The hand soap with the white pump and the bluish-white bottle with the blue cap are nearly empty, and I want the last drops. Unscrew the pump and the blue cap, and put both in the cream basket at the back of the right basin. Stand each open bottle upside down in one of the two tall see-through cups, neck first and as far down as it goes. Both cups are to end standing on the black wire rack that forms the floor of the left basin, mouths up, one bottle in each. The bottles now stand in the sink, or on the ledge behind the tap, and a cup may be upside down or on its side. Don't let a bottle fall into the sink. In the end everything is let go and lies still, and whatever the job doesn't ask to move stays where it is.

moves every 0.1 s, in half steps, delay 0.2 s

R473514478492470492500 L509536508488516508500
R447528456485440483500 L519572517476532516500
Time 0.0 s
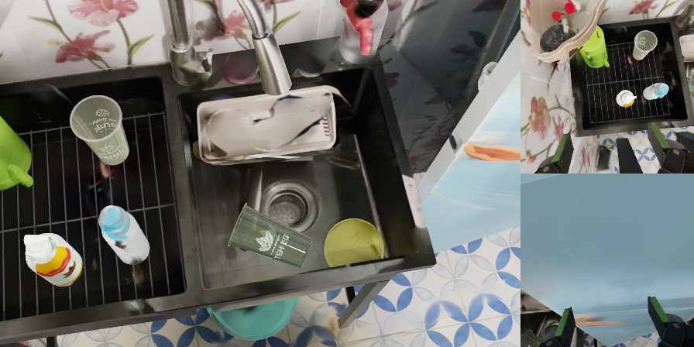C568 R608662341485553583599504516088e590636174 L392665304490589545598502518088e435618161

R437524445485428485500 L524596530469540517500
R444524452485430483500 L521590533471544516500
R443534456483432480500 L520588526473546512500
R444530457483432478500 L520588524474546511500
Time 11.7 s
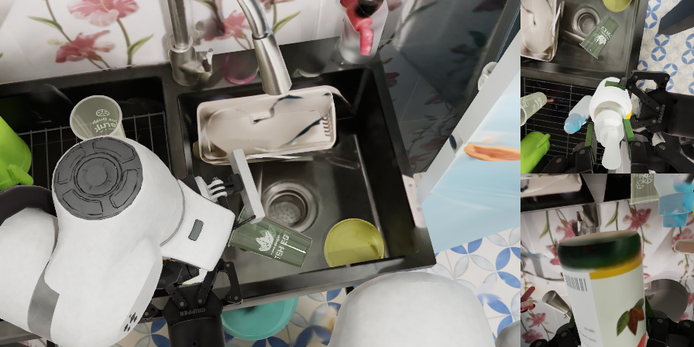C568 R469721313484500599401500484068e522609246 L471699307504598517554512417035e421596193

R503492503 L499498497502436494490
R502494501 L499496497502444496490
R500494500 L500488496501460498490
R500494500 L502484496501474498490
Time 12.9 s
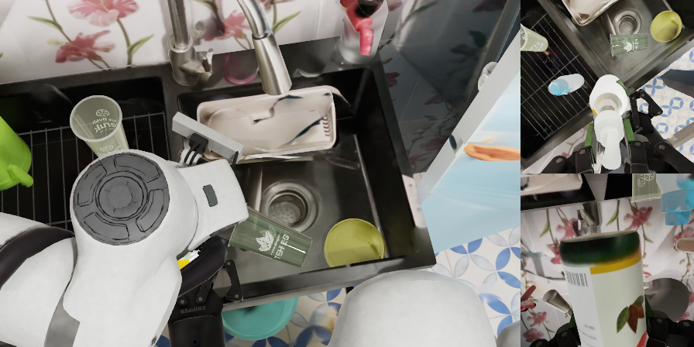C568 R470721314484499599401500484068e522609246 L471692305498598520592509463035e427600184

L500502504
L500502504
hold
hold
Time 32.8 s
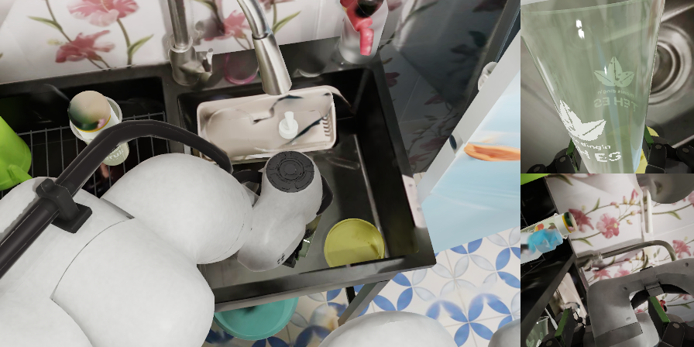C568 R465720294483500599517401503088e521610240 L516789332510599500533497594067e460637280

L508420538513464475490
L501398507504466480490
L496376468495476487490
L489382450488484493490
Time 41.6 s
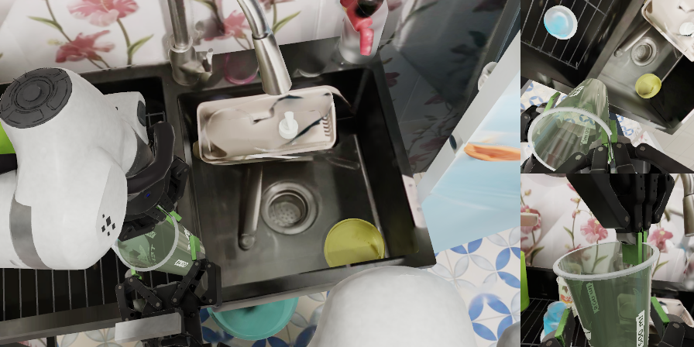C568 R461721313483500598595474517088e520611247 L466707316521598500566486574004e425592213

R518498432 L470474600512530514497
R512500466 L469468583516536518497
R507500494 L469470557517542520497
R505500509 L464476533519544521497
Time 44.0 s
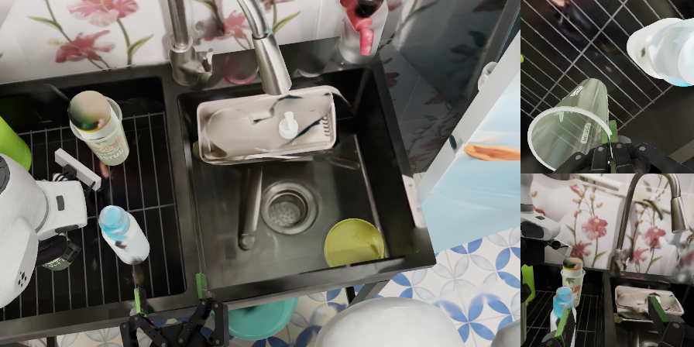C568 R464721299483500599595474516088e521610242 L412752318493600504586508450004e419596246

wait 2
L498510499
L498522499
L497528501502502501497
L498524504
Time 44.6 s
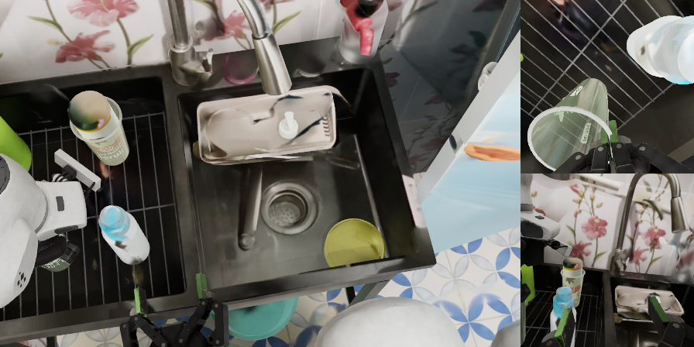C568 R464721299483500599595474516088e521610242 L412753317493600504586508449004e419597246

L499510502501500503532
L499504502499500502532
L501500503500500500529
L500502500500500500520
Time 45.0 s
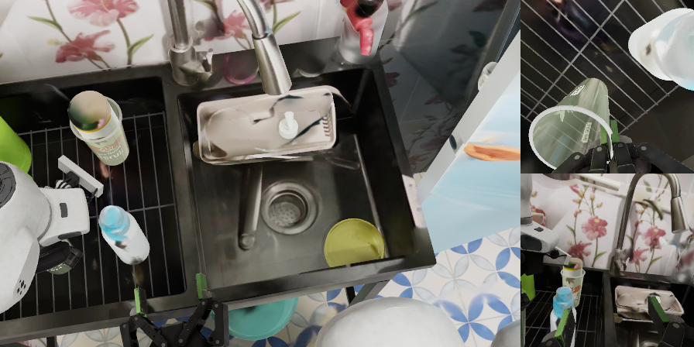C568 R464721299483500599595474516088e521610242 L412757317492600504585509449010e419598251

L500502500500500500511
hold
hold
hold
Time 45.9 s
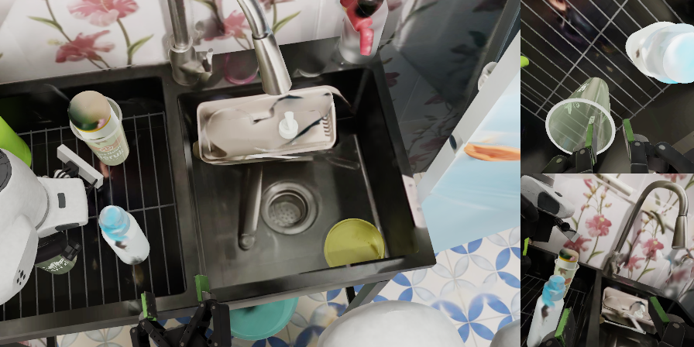C568 R466721298481500598583446516088e521610241 L413745318492600505582509444036e420595241

R505498493513494434500 L558454522492560494513
R508498492513496434500 L571456528492562494523
R505496493512496436500 L580448532493562495514
R507496494512498436500 L570490525495550496513
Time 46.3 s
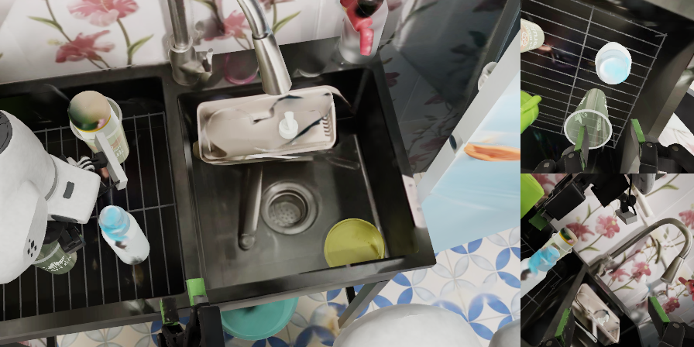C568 R468721297477501597545412512088e524608240 L424731321497600503552504414054e421592228

R509498495513498434500 L553538518494538498505
R504498495513498434500 L524546510496520498500
R504498495513498434500 L509512508
R506498496515500435500 L498484499
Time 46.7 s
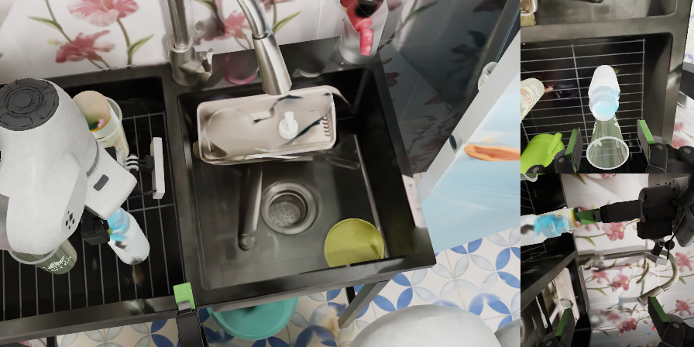C568 R470720295477503597496400502088e526606240 L437732326499600500520500402068e423593233

R506498496514500436500 L499492493
R504498495515502435500 L501504498
R502496496515502435500 L500502500
R500496496515502435500
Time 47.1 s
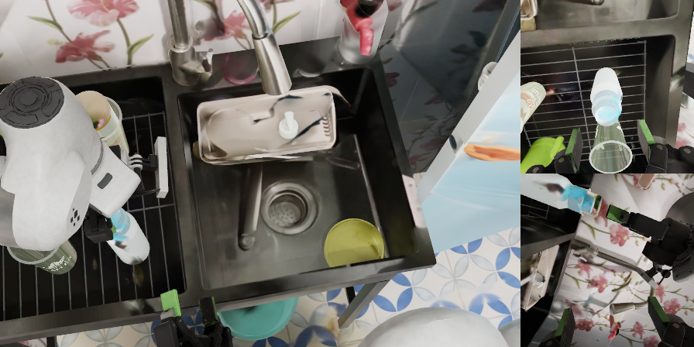C568 R472721294479505598442419491088e527605239 L438732327499600500519500402068e424593235

R503498497515502435500
R503498497517502435500
R502500496517502435500
R500500496517502433500
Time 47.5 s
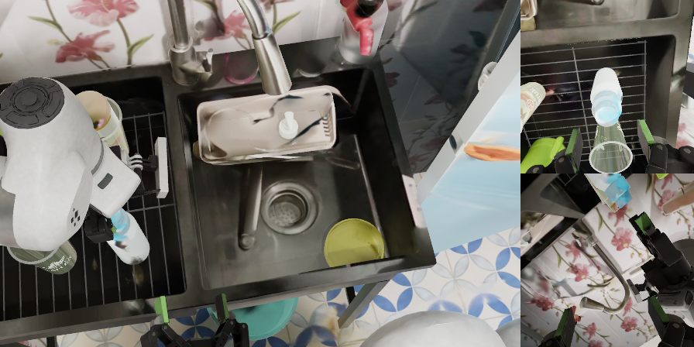C568 R472720294482504598413453486088e527605239 L438732327499600500519500402068e424594235

R499498497518502436500
R498498499510502465500
R498502499503500493500
hold
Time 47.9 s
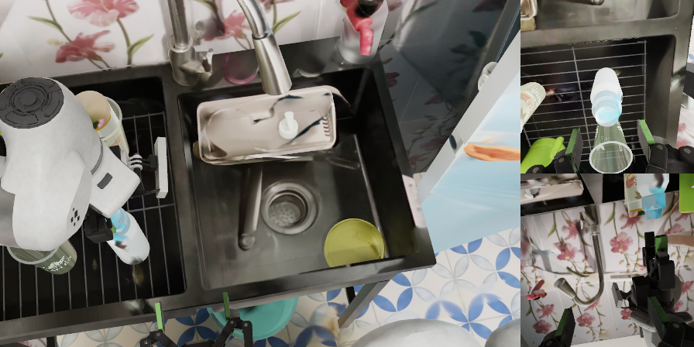C568 R473720293484501599401499484088e525607238 L437732327500600500519500402068e424594235

hold
hold
hold
hold
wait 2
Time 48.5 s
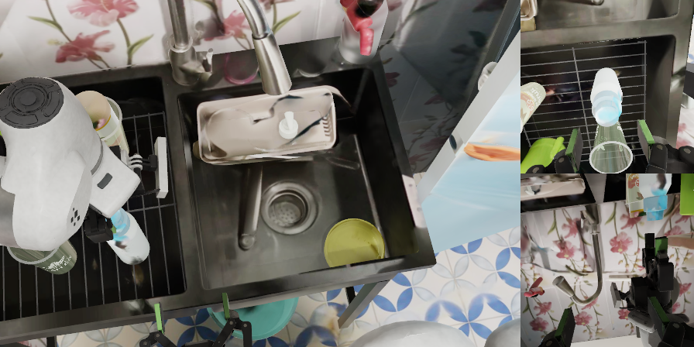C568 R473720293484500599401500484088e525607238 L438732327500600500519500402068e424594236

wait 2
L501524498
L501548498
L502566501
L502566505
L502548505
L501538503
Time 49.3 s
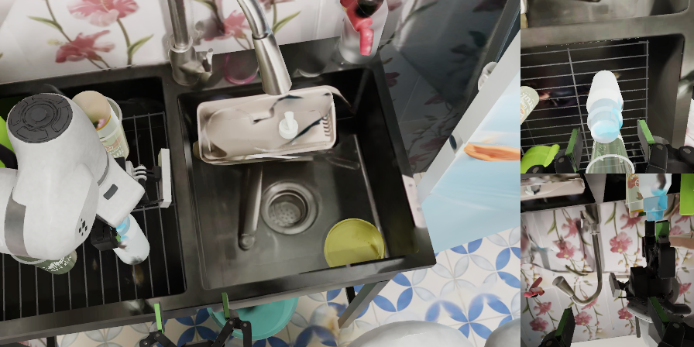C568 R473720293483500599401500483088e524607238 L438741326500600499519500402068e425595242

L501520503501500498460
L501510503501500498460
L499502502500500500460
L499502502502500501460
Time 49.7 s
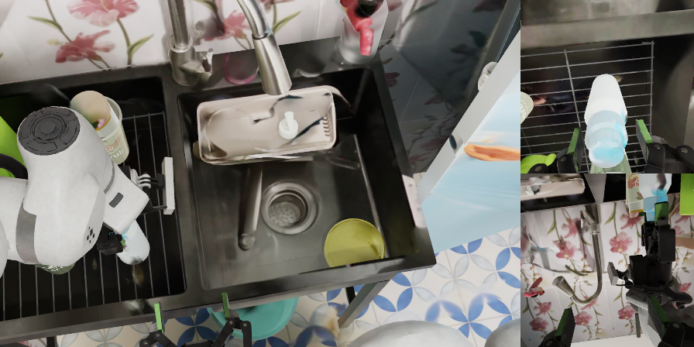C568 R473720293483500599401500483088e524607238 L438748326500600500519500402060e426597248

L500502500502500501460
L500502500500500500460
L500502500499498502460
hold
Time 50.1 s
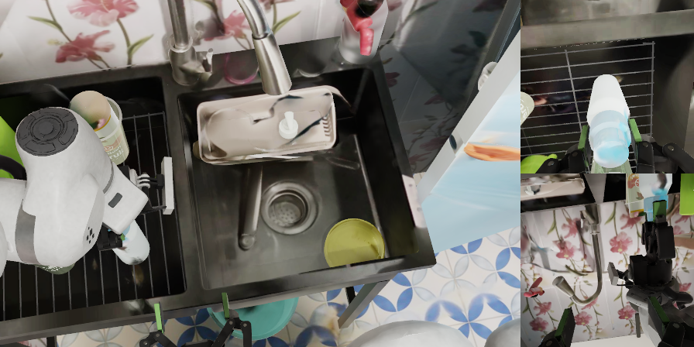C568 R473720293483500599401500483088e524608238 L438748326500600500519500402048e426597248

hold
hold
hold
L502476501500502500490
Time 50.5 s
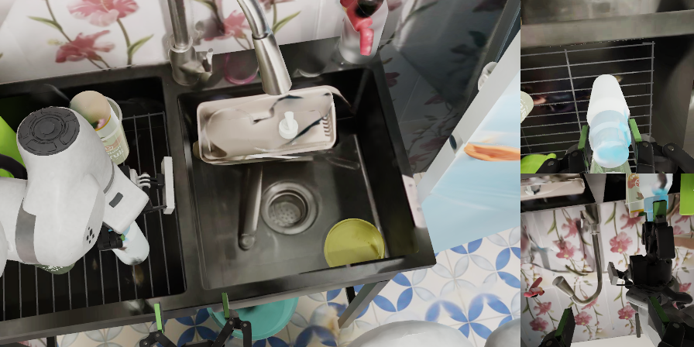C568 R473720293483500599401500483088e524608238 L438748326500600500520500402048e426597248

L502448501
L509410495502514501490
L516392487502524501490
L526402479499536502490
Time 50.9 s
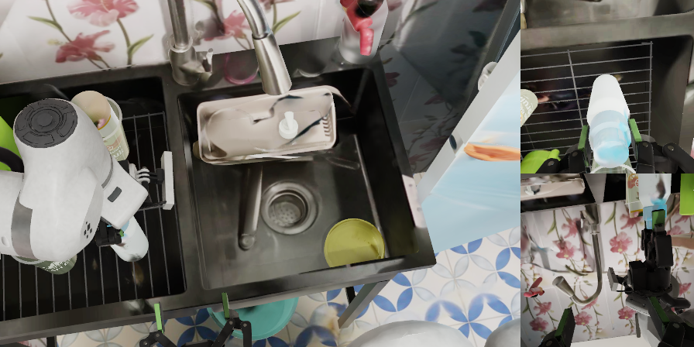C568 R473720293483500599401500483088e524608238 L438741327500600500517500401047e425596243

L532416477498546504490
L535438478500548504490
L535450478501548503490
L534458475499548502490
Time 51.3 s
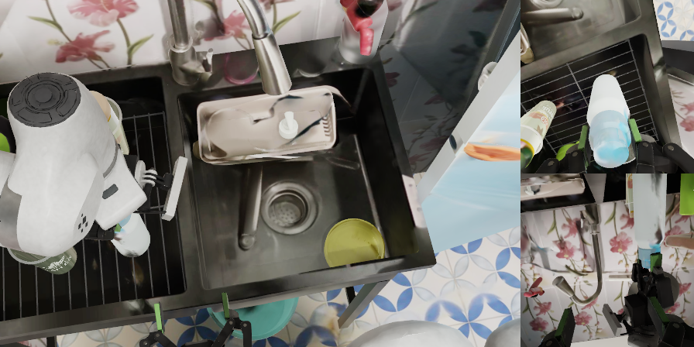C568 R473720293483500599401500483088e524608238 L444722323498600501487500401047e423592225

L536460476499550502490
L541458476501550503490
L541458474499548502490
L549460466497548501490
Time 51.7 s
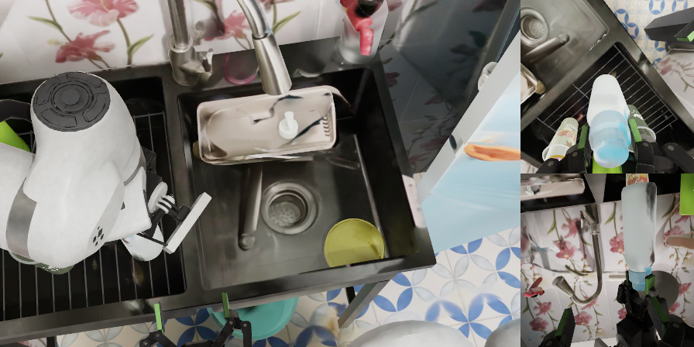C568 R473720293483500599401500483088e524608238 L452713318496600502451500413047e422592217

L557460463496548498490
L567462461496546494490
L567462459495544491490
L539476475496524494490
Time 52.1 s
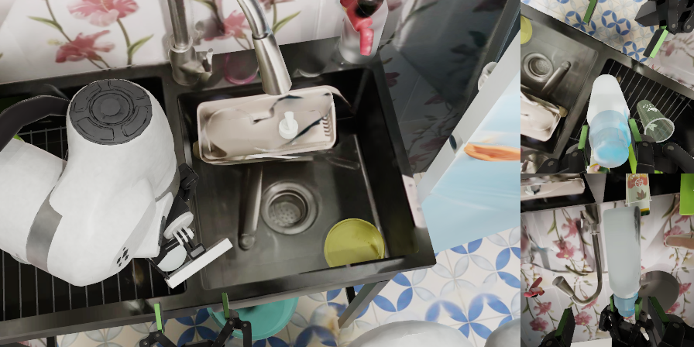C568 R473720293483500599401500483088e524608238 L466704310497600502420499440047e419592210

L509490493
L492500503
hold
hold
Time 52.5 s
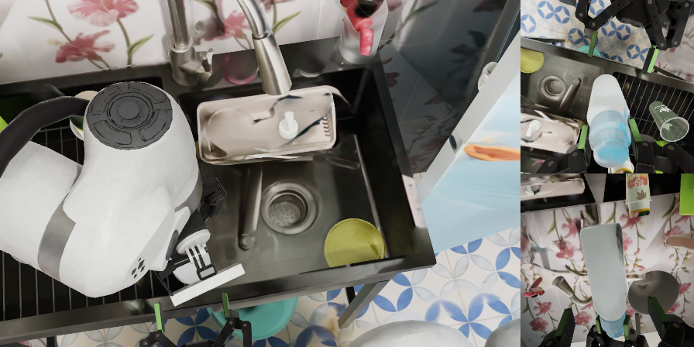C568 R473720293483500599401500483088e524608238 L470701307500600500415500448047e417593208

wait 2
R495502528
R488504558
R486506579
R485506576
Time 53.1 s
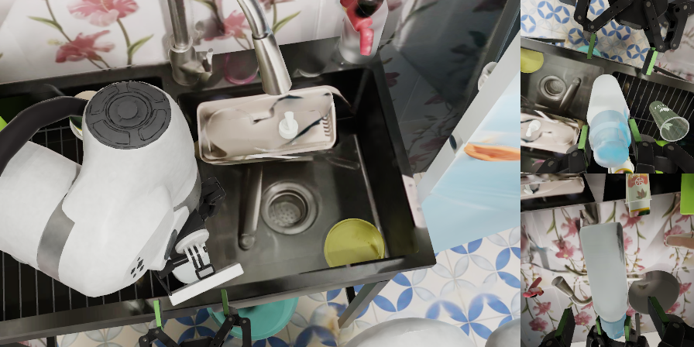C568 R472720297484500599401500484088e524608239 L470701307500600500414500448047e417593208

R487504555
R489504545
R493502521500500500460
R497500507500500500460
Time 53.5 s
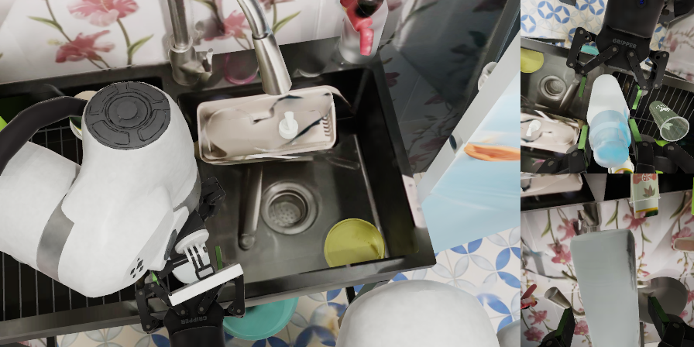C568 R470721311484500599401500484088e523608244 L470701307500600500414500448047e417593208

R498500499498500499460
R500500500498500499460
R502500501500500500460
R500498500500500500460
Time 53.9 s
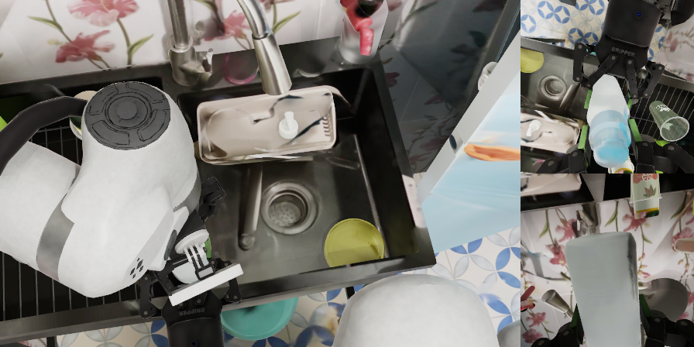C568 R469721313484500599401500484063e523609245 L470701307500600500414500448047e417593208

R500498500500500500460
R500500500500500500460
L502500501500480500490
L502500501500460500490
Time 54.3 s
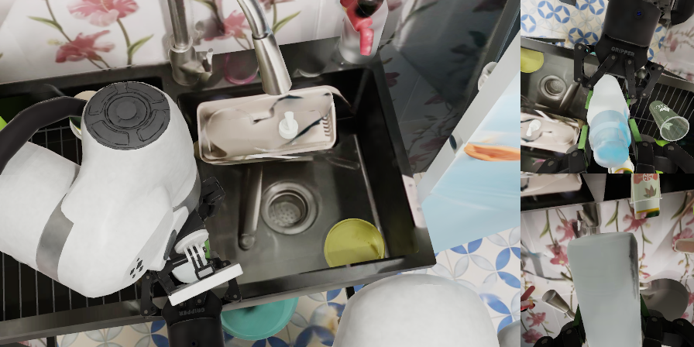C568 R469721313484500599401500484060e523608245 L470701307500600500414500448047e417593208

L502500501500438500490
L502500501502426501490
L501500503502420501490
L500500500502416501490
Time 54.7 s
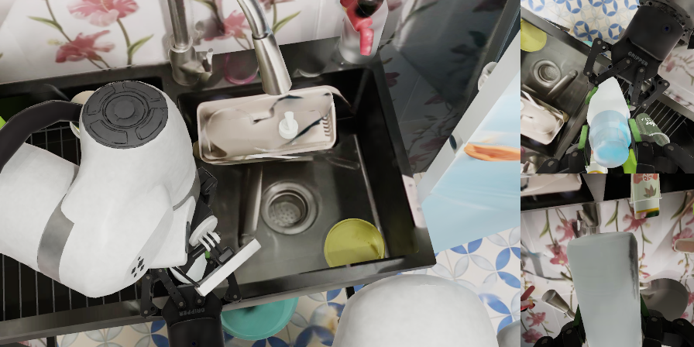C568 R469721313484500599401500484060e522609245 L470701307500600500438500421047e419593207

L500498500502414501490
L500498500502414501490
L500496500500416500490
L500494500500416500490
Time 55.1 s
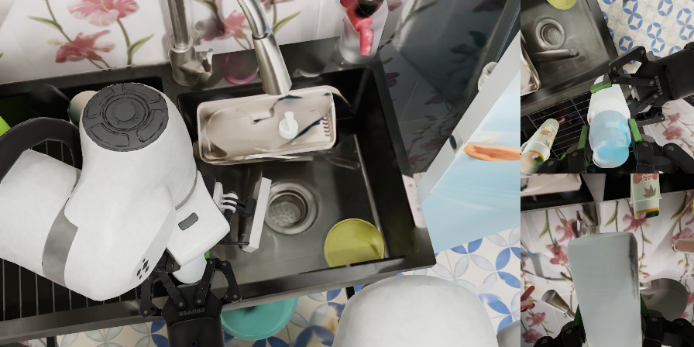C568 R469721313484500599401500484060e522609245 L470701308500600501499501400047e422593205

L498494499499416502490
L499494497501418503490
L499494497500424500490
L499494497500428500490
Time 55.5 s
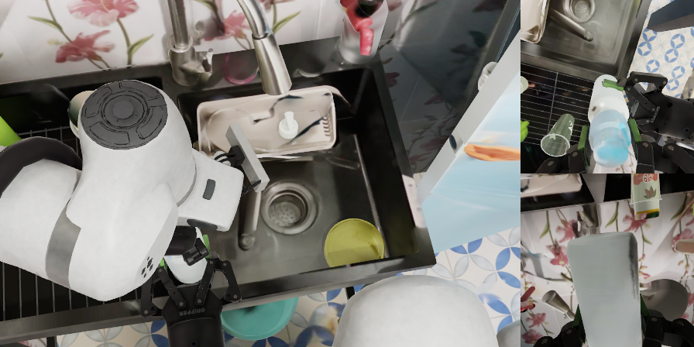C568 R469721313484500599401500484060e522609245 L470700308500600501560501420047e425594203

L499494497499436502490
L499492497499444502490
L499484497499460502490
L499478497500474500490
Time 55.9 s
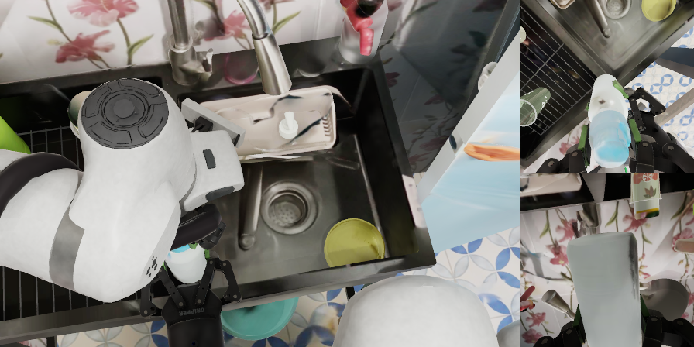C568 R469721313484500599401500484060e522609245 L470698308499600502592501460047e428594201

L499472497499486502490
L499470497
L498484499
L497496501
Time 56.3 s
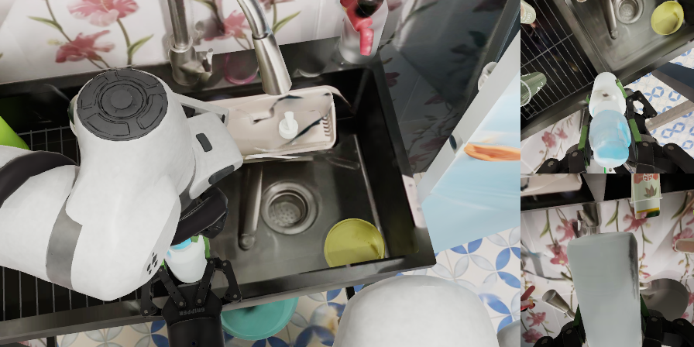C568 R469721313484500599401500484060e522609245 L470692307499600502597502476047e429595198

L496504500
hold
hold
L505502539503528503490
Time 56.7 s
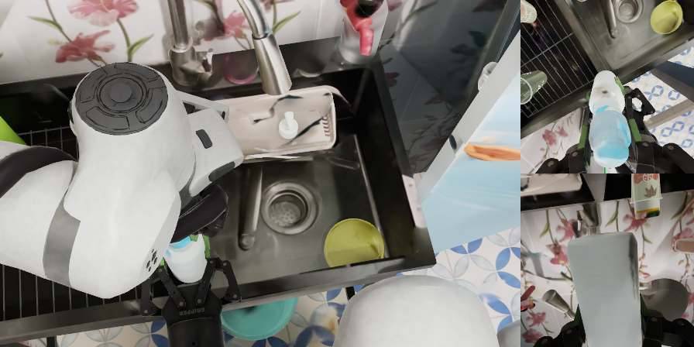C568 R469721313484500599401500484060e522608245 L470692307498600501597502476047e429595201

L510504574506554507490
L516510591505560509490
L512514585504560510490
L510514574508560512490
L510520569507560514490
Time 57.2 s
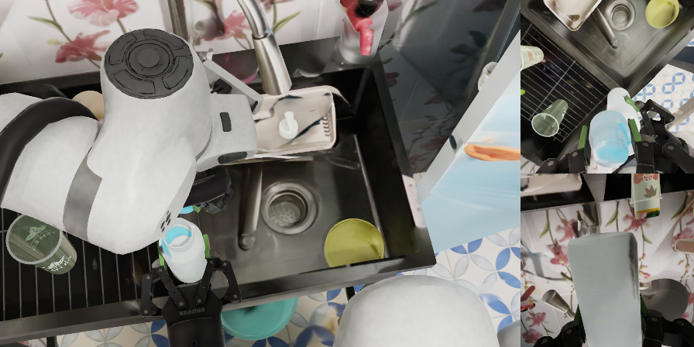C568 R469721313484500599401500484060e523608245 L472693321495600506581508442047e429593211

L506532563506560516490
L503536560507558518490
L500544552510558522490
L498548545510558522490
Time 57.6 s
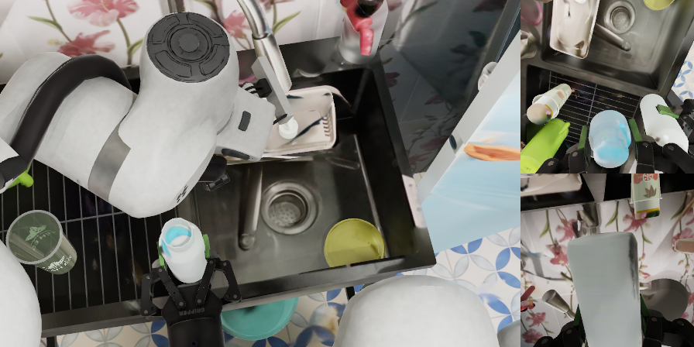C568 R469721313484500599401500484060e523608245 L474698335489598515545519412047e430593224

L496552544510558517490
L495552548509560515490
L496548550509560510490
L500548552507560505490
